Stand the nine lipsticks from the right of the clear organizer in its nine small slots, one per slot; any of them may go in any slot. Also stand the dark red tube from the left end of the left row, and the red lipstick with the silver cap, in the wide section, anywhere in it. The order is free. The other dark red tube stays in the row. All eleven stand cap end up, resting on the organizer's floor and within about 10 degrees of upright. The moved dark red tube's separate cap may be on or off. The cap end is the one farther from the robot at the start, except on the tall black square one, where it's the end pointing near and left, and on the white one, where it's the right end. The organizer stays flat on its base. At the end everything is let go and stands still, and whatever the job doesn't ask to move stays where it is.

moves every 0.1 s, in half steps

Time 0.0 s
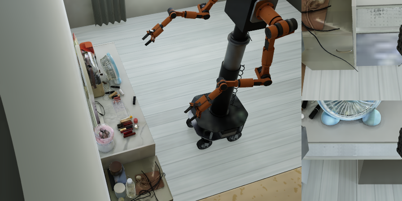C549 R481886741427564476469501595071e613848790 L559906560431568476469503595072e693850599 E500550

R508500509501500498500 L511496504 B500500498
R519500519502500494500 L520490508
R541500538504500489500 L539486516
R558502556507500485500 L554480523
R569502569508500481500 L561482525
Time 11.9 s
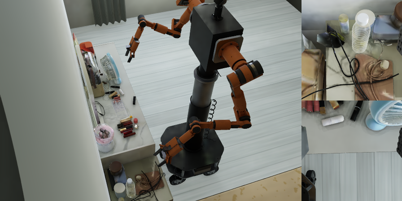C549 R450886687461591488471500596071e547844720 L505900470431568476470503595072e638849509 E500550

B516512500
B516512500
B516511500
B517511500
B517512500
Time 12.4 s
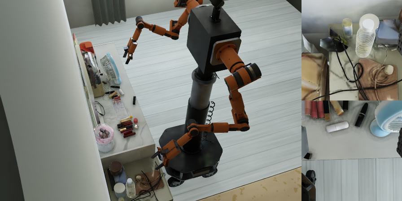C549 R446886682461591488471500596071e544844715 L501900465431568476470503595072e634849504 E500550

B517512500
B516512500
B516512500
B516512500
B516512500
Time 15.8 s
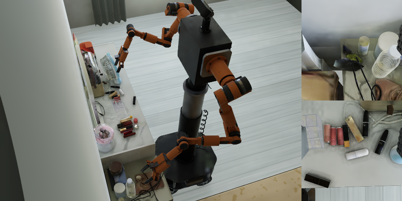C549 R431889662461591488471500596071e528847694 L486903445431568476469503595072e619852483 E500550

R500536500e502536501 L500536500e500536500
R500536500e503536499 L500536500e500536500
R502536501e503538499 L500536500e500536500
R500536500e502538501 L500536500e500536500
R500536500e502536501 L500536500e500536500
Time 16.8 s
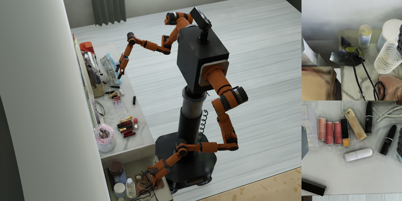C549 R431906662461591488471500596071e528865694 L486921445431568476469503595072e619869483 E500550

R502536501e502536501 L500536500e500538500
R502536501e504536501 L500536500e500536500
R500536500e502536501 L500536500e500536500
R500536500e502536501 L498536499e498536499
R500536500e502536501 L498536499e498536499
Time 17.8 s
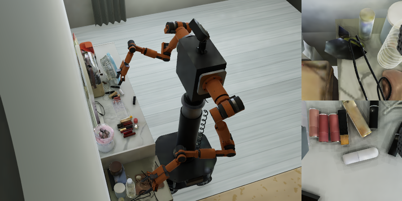C549 R431924662461591488471500596071e528882694 L486938445431568476469503595072e619886483 E500550

R500536500e502536501 L500536500e500536500
R500524500e502524501 L500524500e500524500
R500512500e502512501 L500512500e500512500
R500506500e502508501 L500506500e500508500
R500506500e500510500 L500506500e500510500
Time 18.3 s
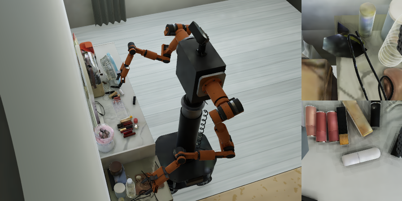C549 R431928662461591488471500596071e529886694 L486943445431568476470503595072e619890483 E500550

R500506500e499512502 L500506500e498512499
R500508500e502510501 L500508500e500510500
R500506500e502508501 L500506500e500508500
R499504502e499510502 L500506500e499510497
R500506500e499512502 L500506500e499512497
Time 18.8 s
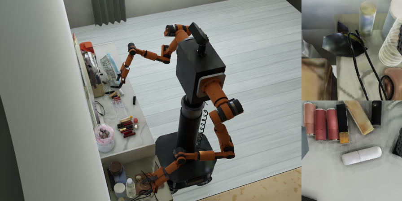C549 R431930662461591488471500596071e529888694 L486944445431568476469503595072e619892483 E500550

R500508500e502510501 L498506499e498510499
R502506501e502508501 L500506500e498508499
R500506500e501510503 L500506500e500510500
R500506500e499510502 L500506500e498512499
R499506502e502510501 L500508500e500510500
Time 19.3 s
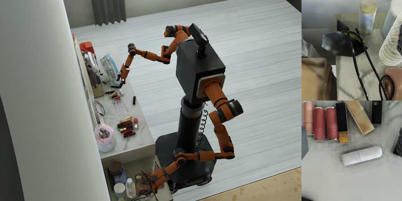C549 R431931662461591488471500596071e529889694 L486945445431568476469503595072e619893483 E500550

R500506500e502508501 L500506500e500508500
R500506500e501510503 L498506499e498510499
R500506500e499510502 L500506500e498512499
R500508500e502510501 L500508500e500510500
R500506500e502508501 L500506500e500508500
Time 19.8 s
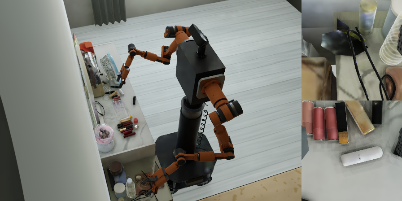C549 R431932662461591488471500596071e529890694 L486946445431568476470503595072e619894483 E500550

R500506500e499510502 L500504500e501510498
Re499508502 Le499510497
Re502504501 L500504500e500506500
Re502502501 Le500502500
Re502502501 Le500502500
Re502502501 Le500502500
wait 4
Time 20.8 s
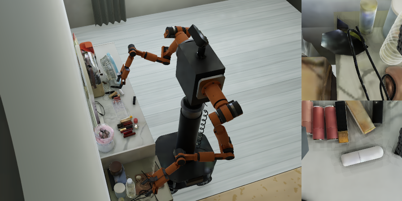C549 R431933662461591488471500596071e528891694 L486947445431568476469503595072e619895483 E500550

R496502499501498498462
R492504498503496497462
R478510489511484491472
R465516479518474483491
R451518462522468475500
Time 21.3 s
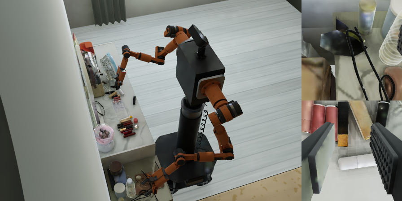C549 R426936659473596493457494590031e514888690 L485947445431568476470503595072e618895483 E500550

R441518453527462473500
R441516455527462475500
R441514459524464476500
R454520471518474482500
R464524481512484489500
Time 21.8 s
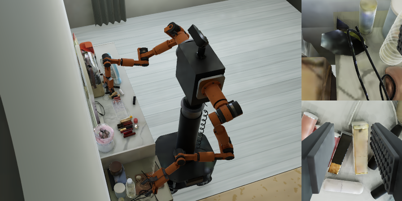C549 R413941648494599509430490570031e486878675 L486947445431568476469503595072e618895483 E500550

R482536497506492494500
R493542508
R492532512
R490518514
R493506508
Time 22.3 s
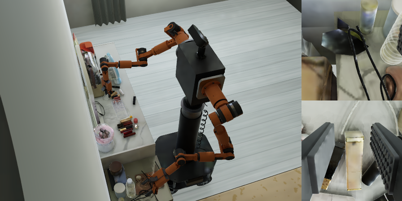C549 R410949650496599510428490569031e483876672 L486947444431568475469503595072e619895483 E500550

R497502503
hold
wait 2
R503510499
R506520495
R503518497
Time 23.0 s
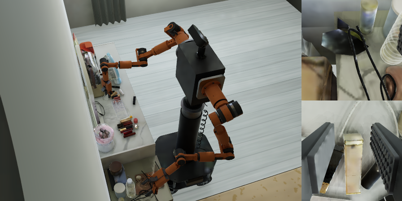C549 R410950650495599510428490568031e483877672 L486947444431568475469503595072e619895483 E500550

R502518501
R499524502
R499528502
R501530504
R501530504
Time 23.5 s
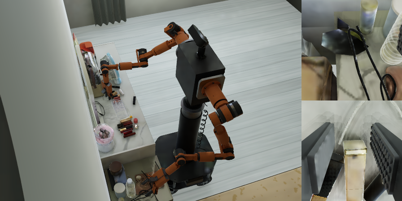C549 R410957650495599510428490569031e484877672 L486947444431568475469503595072e619895483 E500550

R499518502
R500506500
R506500508
R510498516
R513500519
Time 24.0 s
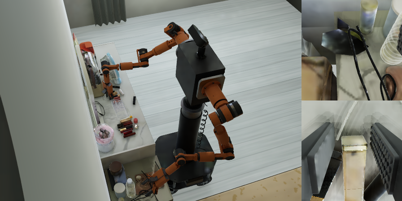C549 R411958652495599511428489568031e486878673 L486947444431568475469503595072e619895483 E500550

R514502515
R508502509
hold
hold
hold
R507502504
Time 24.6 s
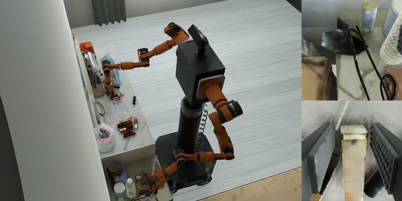C549 R412958654495599511428489568031e487879675 L486947444431568475469503595072e619895483 E500550

R512502510
R508504509500500500480
R501502503500500500480
R500502500500500500486
R500502500500500500492
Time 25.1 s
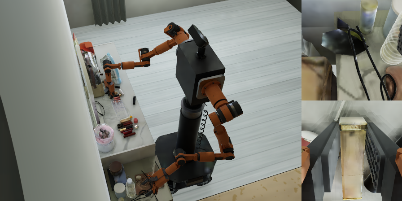C549 R414958655496599511428490568020e488880676 L486947444431568475469503595072e619895483 E500550

R500502500500500500492
R499502502500500500492
R499484497
R497466495
R500450494499502504490
R504440493496506505490
R504448489486516517490
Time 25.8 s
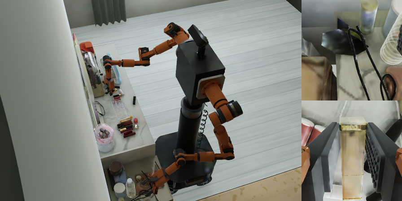C549 R414946653491599507431489572020e490880678 L486947444431568475469503595072e619895483 E500550

R501460484478524529490
R507460479472530537490
R510456474468534542490
R513456479467536544490
R512456481467536544490
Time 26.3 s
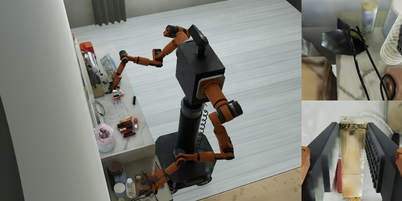C549 R414933647453588489462492592020e518890686 L486947444431568475469503595072e619895483 E500550

R520462475469528545490
R527466468473522548490
R542476461476514551490
R552484453480506552490
R557488453484500552490
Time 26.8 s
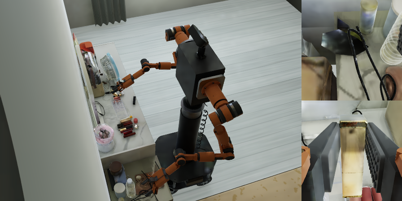C549 R422924637416551481478501598020e559893686 L486947444431568475469503595072e619895483 E500550

R559488451488498551490
R548494452490494547490
R539496449489490543490
R514506454490484532490
R495508455491476529490
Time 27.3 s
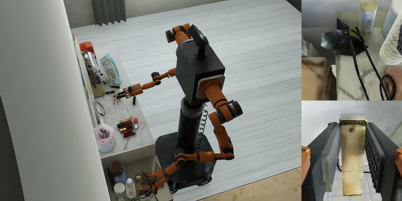C549 R431923623406513468467501595020e576889684 L486947445431568476469503595072e618895483 E500550

R487510469495484517490
R486512479498492508490
R489512480
R491512483
R497506491
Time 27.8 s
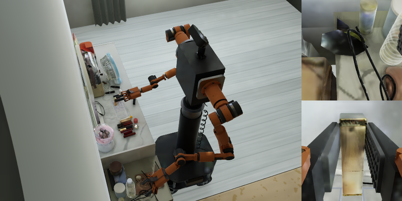C549 R428925618408507462462500592020e568892686 L486947445431568476469503595072e618895483 E500550

hold
hold
hold
R498506499
R496510501
R496510501
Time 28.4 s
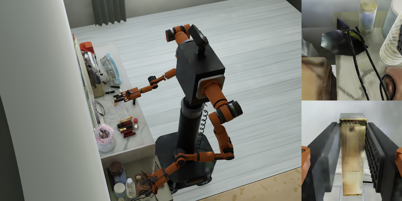C549 R428927618408507462462500592020e568892685 L486947445431568476469503595072e618895483 E500550

R498510499498502499490
R498512499
R496512499
R496508499
R498508499
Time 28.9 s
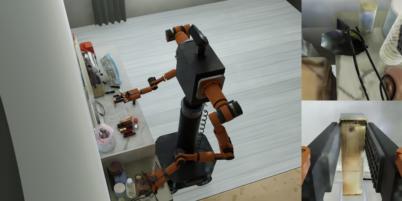C549 R427929618407506463463501593020e567892684 L486947445431568476469503595072e618895483 E500550

R500512500
R500508500
R500508500
R500512500
R500508500
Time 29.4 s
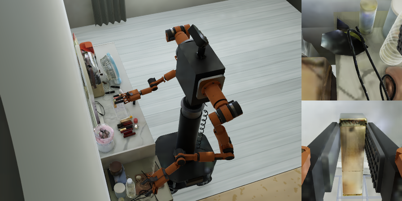C549 R427932618407507463463501593020e566893683 L486947445431568476469503595072e618895483 E500550

hold
hold
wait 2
R501512498
R501522496499498498490
R501538498
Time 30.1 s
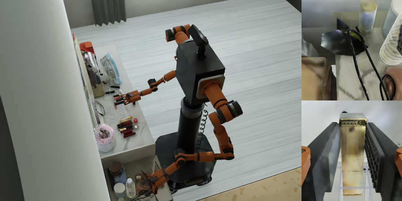C549 R428935617408507462462502592020e565893683 L486947445431568476469503595072e618895483 E500550

R500550500
R500540500
R500524500
R500510500499500502514
R500504500500500500507
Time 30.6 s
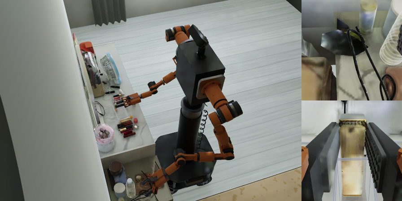C549 R428942617408507462462502592024e562894681 L486947445431568476469503595072e618895483 E500550

hold
hold
hold
hold
R511492512
R521484521
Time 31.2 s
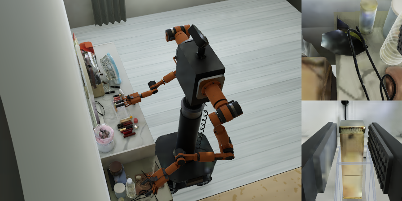C549 R429940618408507461461502592027e564893681 L486947445431568476469503595072e619895483 E500550

R520470523503506497500
R518456522504510493500
R511438531504514487500
R504424541507518483500
R491440543510514476500
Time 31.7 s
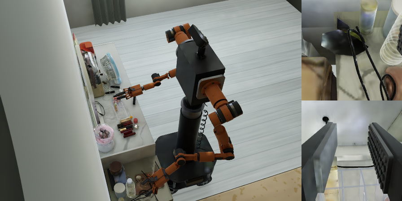C549 R431925627406520473473500596027e575890682 L486947445431568476469503595072e619895483 E500550

R480468544508510467500
R465492546510506459500
R455512545513504452500
R452518546514502448500
R451518546512502447500
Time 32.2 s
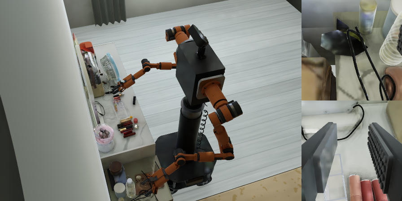C549 R422926640423561482478500598027e555893684 L486947445431568476470503595072e618895483 E500550

R459522540514500446519
R465524531515496444519
R473528525516494442514
R480532523516492440500
R484532518516490442500
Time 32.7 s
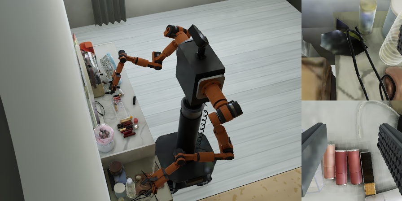C549 R416936648469595492473500596044e509889679 L485947445431568476470503595072e618895483 E500550

R487530517515492444500
R491530508513494456500
R494528500510494467500
R497542503503496482500
R494548505
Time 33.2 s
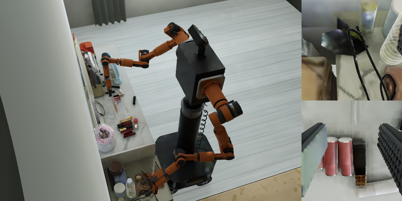C549 R414945650500600499467501594044e486878671 L486947444431568475469503595072e619895483 E500550

R496538511
R497522516
R499510510
R499504504
hold
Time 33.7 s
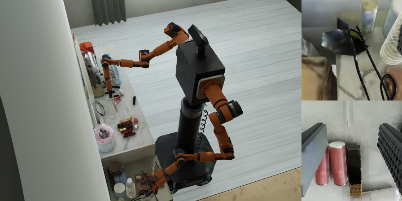C549 R414950651500600499467501594044e487879672 L486947444431568475469503595072e619895483 E500550

hold
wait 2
R499484502
R497466501
R496442511
R498424520499502502500
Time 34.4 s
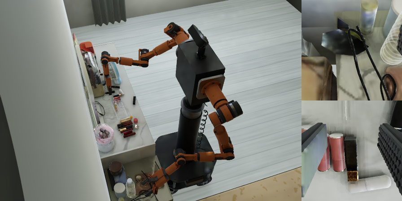C549 R414941653500600499467501594044e487878674 L486947444431568475469503595072e619895483 E500550

R501440544498506512486
R506462563495510522486
R510488568493510521490
R508506568493510521500
R503546537496506513500
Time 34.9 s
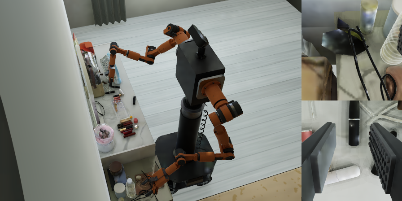C549 R414935668482598495475500597029e498883686 L486947445431568476469503595072e619895483 E500550

R497580503498502506500
R495576490
R491566489
R494546492
R497526497
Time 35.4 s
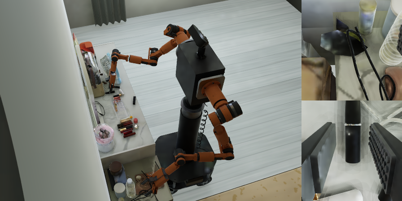C549 R412951667480598495476500597029e503886685 L485947445431568476470503595072e618895483 E500550

R498512499
R500504500
hold
hold
R494508498
R490516499500502500500
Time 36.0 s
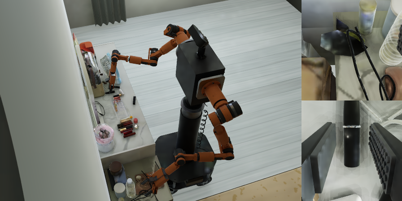C549 R412953667480598495476500597029e503886685 L485947445431568476470503595072e618895483 E500550

R492522500
R492528498
R494526498
R496522499
R496512499500500500480
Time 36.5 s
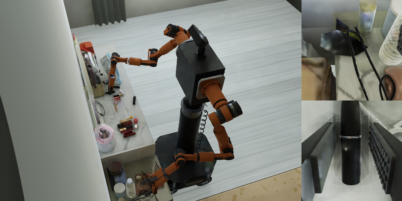C549 R410959667480598495477500597026e502886683 L485947445431568476470503595072e618895483 E500550

R499502498500500500480
R501500498500500500486
R500502500500500500493
R500502500500500500493
R500502500500500500493
R515498507
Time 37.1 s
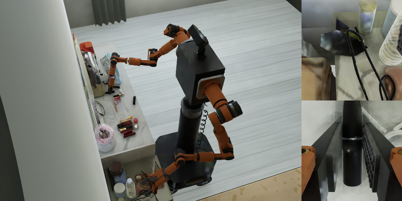C549 R410958667480598495476500597017e503886683 L485947445431568476470503595072e618895483 E500550

R529496513
R536500513
R536504511
R521504506500500500514
R506504502500500500514
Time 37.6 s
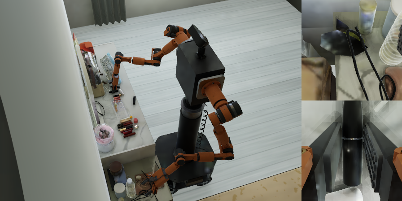C549 R418959669480598495476500597022e509888687 L485947445431568476470503595072e618895483 E500550

R500502500500500500511
hold
hold
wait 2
R491504495502500494500
R481506488503500490500
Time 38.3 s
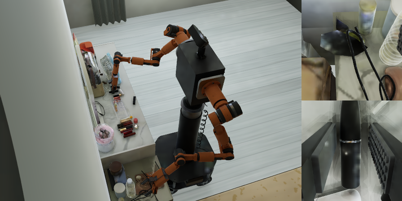C549 R416959669483598496477500597028e507887686 L485947445431568476470503595072e618895483 E500550

R472502487503500490500
R473502492503500490500
R485500495502500494481
R495498496501500498481
R498500499500500500487
